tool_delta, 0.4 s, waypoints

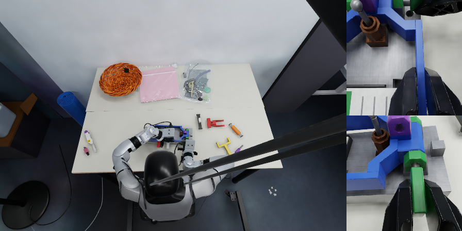R 63 998 379, -1 48 88, 100 9 -4, 10. L -17 991 391, 70 71 -3, -5 1 -100, 6. Camera 1046, -1 87 49, 100 2 0

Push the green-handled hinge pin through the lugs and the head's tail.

R502501503498500496490 L500500500500500500494
